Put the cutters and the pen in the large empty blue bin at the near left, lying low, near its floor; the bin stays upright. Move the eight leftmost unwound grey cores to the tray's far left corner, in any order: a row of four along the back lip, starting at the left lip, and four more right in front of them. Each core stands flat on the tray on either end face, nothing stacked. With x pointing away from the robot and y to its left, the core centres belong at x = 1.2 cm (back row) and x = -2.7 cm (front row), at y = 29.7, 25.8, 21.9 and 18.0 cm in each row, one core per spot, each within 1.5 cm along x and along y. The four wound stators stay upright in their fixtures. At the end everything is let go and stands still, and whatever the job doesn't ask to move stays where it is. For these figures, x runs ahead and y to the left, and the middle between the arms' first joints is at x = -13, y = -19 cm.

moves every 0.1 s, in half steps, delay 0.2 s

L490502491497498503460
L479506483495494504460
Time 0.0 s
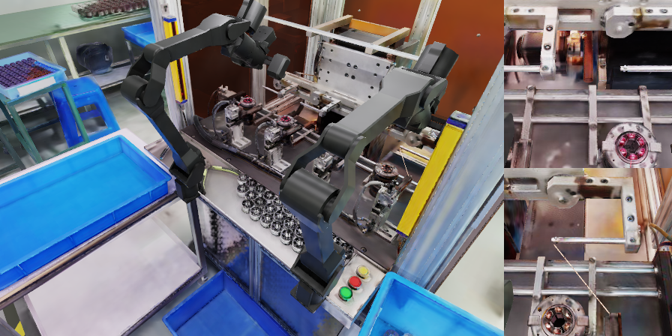C540 R598600401553565554571500430087 L519599479554565554571499430087

L450508461490486511465
L427512443483480516487
L405518428474472520507
L396522423468466523500
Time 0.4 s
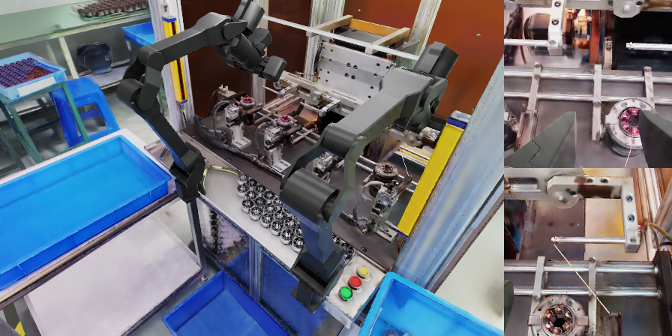C540 R598600401553565554571500430086 L512601474547571553575500434034

L398546422462462523500
L405566428458462525500
L416588438460464519500
L423598444463466516500
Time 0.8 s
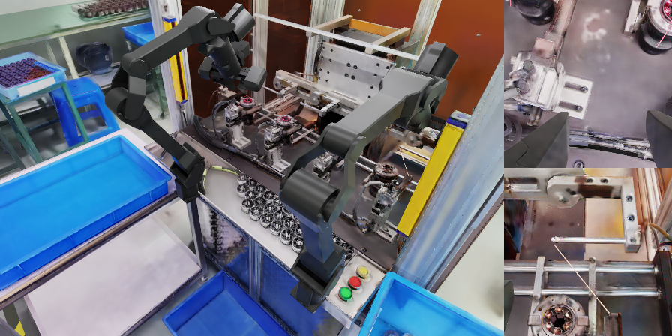C540 R598600401553565554571500430086 L490610457519590540590500457036

L431610452466470513500
L437612456467472510500
L446616461470476507500
L450616465472478506500
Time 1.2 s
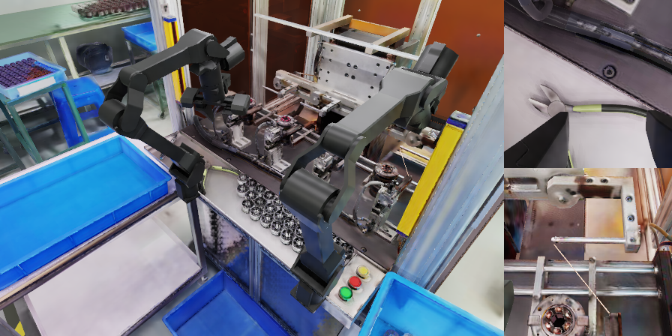C540 R598600401553565554571500430086 L476631446504598520598501478036

L460600474477482503500
L469582479481486502500
L481554486489490500500
L490536491492494501500
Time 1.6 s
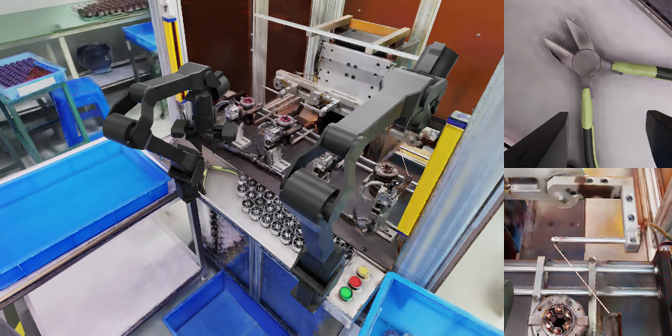C540 R598600401553565554571500430086 L467651441499600504600501492036

L497514497
L497504499
hold
hold
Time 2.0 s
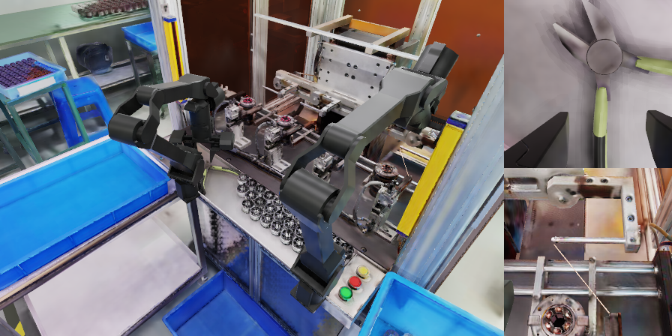C540 R598600401553565554571500430086 L466655440499600500600501494036

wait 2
L502504495500514500500
L504508489500528500500
L500518491500522500500
L498524496500506500500
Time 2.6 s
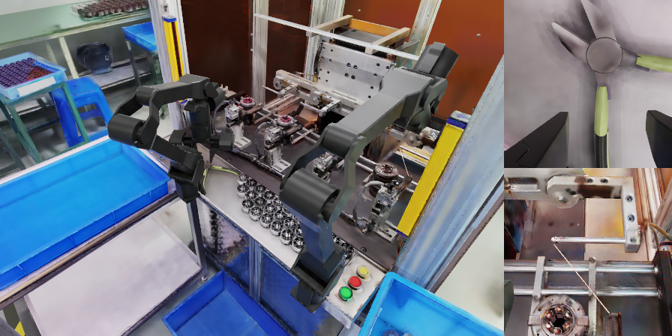C540 R598600401553565554571500430086 L466656439499600500599501485036

L500530500
L501532502
L500526500
L500516500
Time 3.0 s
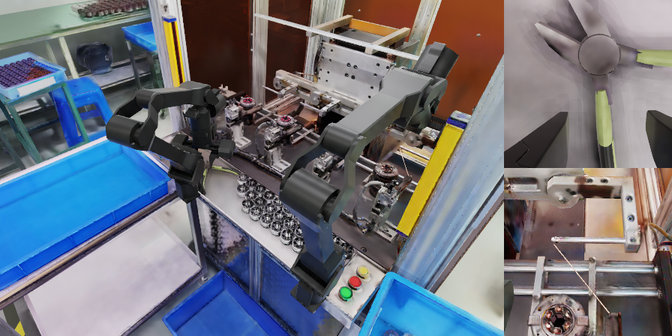C540 R598600401553565554571500430086 L466661438499600500598501482036

L500508500
hold
hold
hold
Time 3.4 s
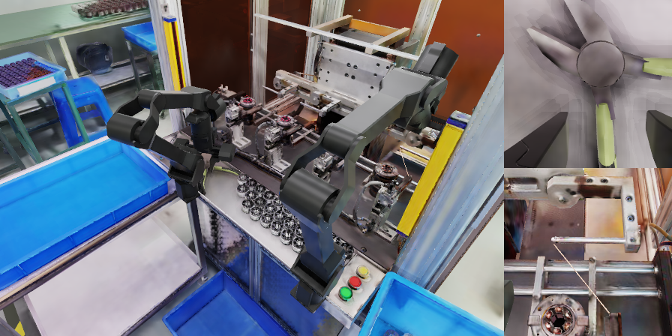C540 R598600401553565554571500430086 L466663438499600500598501482036

L500504500
L500506500
L500506500
L500506500
L500506500
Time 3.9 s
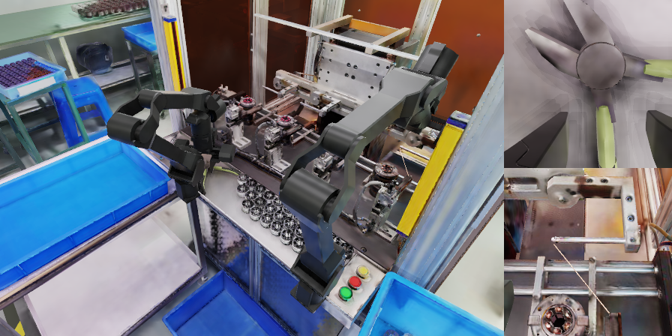C540 R598600401553565554571500430086 L466664438499600500598501482036

L500506500
L500506500
L500508500
L500508500
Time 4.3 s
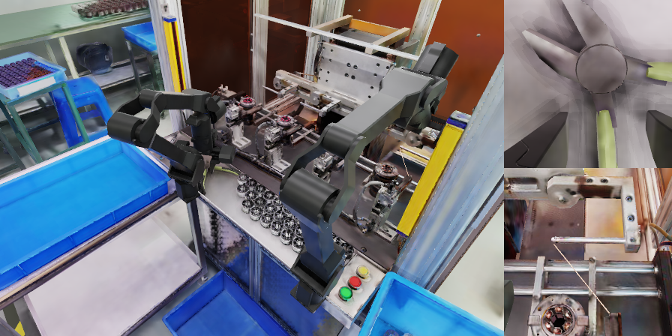C540 R598600401553565554571500430086 L466666438499600500598501482036

L500508500
L500500500
L500500500
L501498502
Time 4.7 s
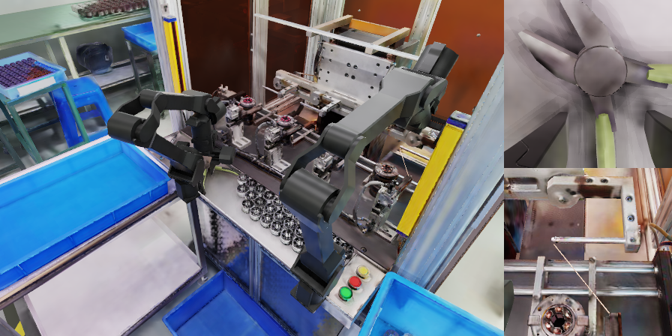C540 R598600401553565554571500430086 L466666438499600500598501482036

L500496500
hold
L501498502502500499464
L501498502502500499464
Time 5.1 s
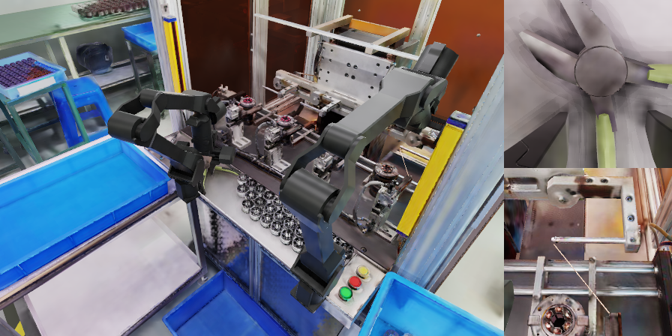C540 R598600401553565554571500430086 L466666438499600500598501482036

L501498502502500499479
L500498500500500500494
L500498500500500500494
L500500500500500500494
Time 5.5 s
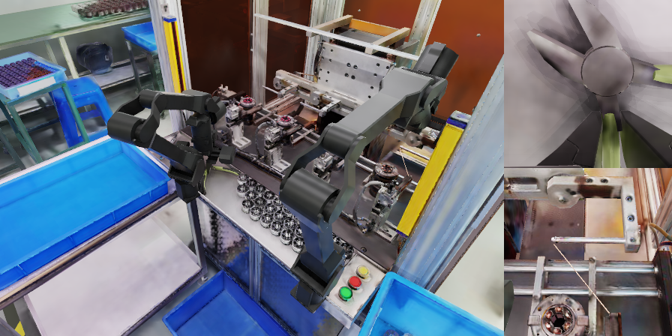C540 R598600401553565554571500430086 L466666438499600500598501482007

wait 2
L501486502
L502470505
L491452519502488499494
L475444528500476500494
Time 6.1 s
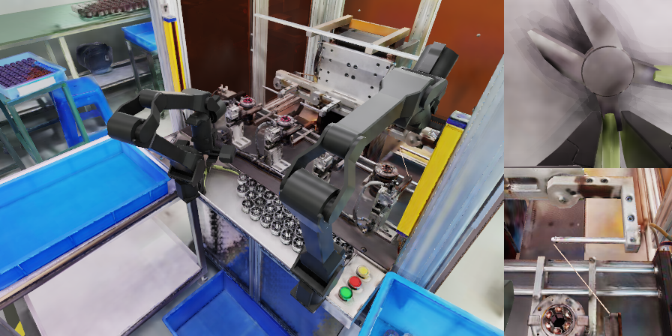C540 R598600401553565554571500430086 L467663439499600500598501482007

L439460546500446500494
L411478556500422500494
L385492557500426500494
L375496555502442499494
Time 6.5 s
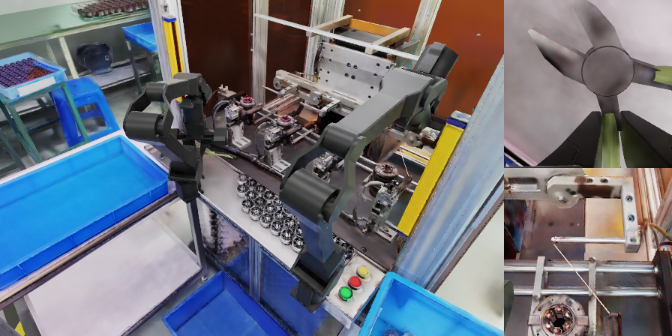C540 R598600401553565554571500430086 L456655447499600499599501517007

L364504538502446499494
L363510525501442502494
L360518509500442500494
L360520505500448500494
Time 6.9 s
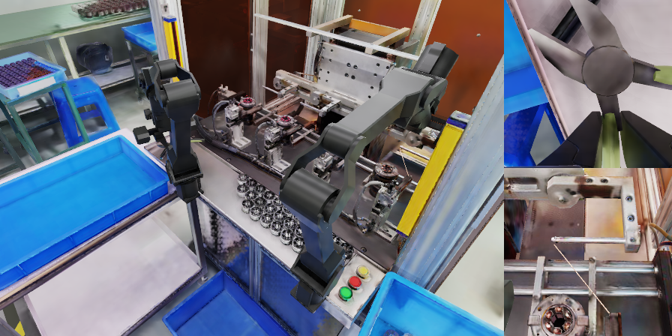C540 R598600401553565554571500430086 L430656454500600499583501555007

L361526497500450500494
L363528497501450502494
L369546494500444500494
L373558494500438500494
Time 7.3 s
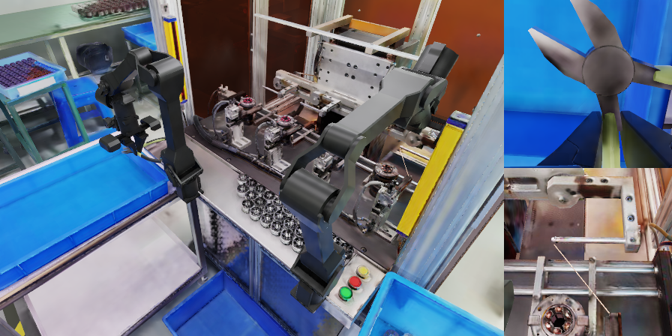C540 R598600401553565554571500430087 L402661454500600499558501581007

L395586496500456500494
L411604497501474502494
L443604499500490500494
L461594502500492500494
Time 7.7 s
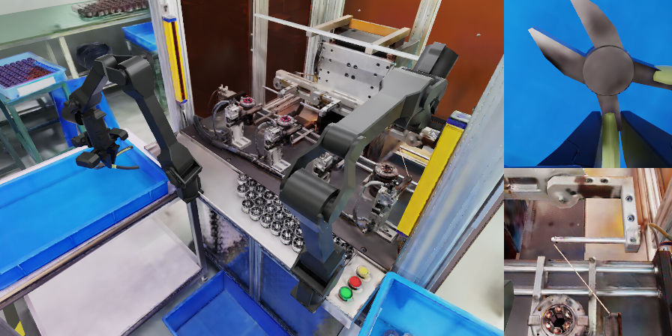C540 R598600401553565554571500430087 L381678453501600498530501595007

L478568501
L485546500
L489522500
L492514501501498502494
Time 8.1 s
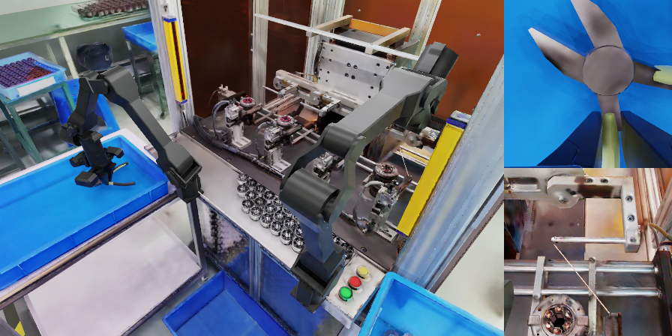C540 R598600401553565554571500430087 L376692453501600498527501596007

L496504502501498502526
L498502501500498500526
L500500500500500500522
hold
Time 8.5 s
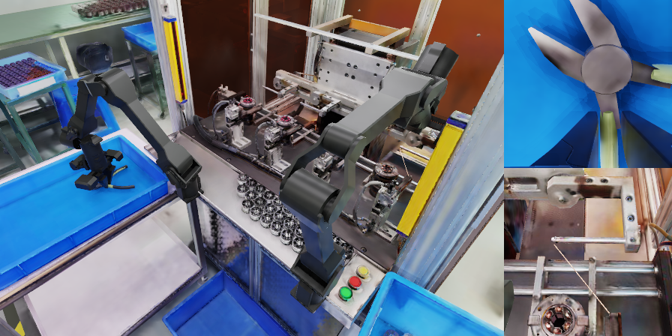C540 R598600401553565554571500430087 L375694453501600499526501597031

hold
hold
hold
L503486501501508502500
